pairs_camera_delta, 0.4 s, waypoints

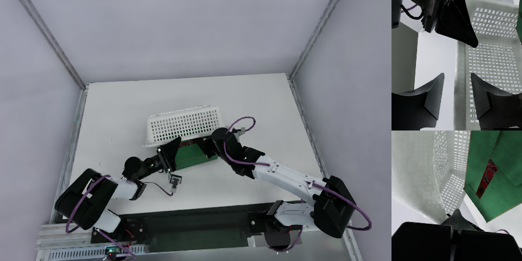R 6 35 863, -46 -34 82, 16 87 46, 0. L -61 40 829, 90 -44 7, -6 5 100, 50. Camera 959, 0 -48 -88

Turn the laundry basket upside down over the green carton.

R: position x=+0 y=+0 z=+0 rotation rx=-0.1 ry=+0.3 rz=+0.0 | L: position x=+20 y=+15 z=-3 rotation rx=-7.5 ry=+2.9 rz=+2.8 grip=+1
